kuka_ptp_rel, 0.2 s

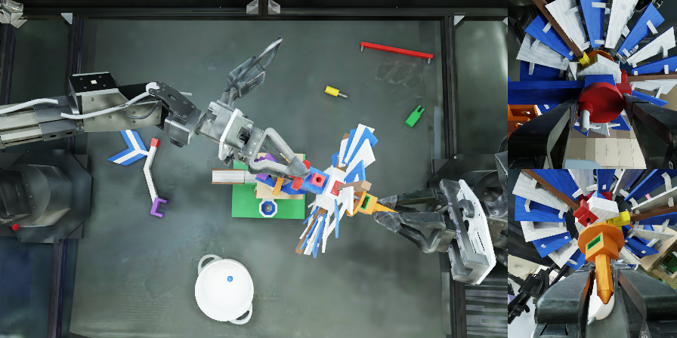R joints 32 -49 65 -93 44 151, -14 -171 266, 21 96 -16, 64 -26 -72, 13. L joints 22 7 24 65 -52 -142, 35 -56 270, -40 -92 -5, 0 -5 100, 42. Camera 2 -4 694, 9 2 -100, 1 -100 -2

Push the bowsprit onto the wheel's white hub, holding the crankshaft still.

R: PTP_REL {A1 -0.19, A2 -0.07, A3 0.04, A4 -0.05, A5 -0.04, A6 -0.11}
R: GRIP(0.0)
L: GRIP(0.0)
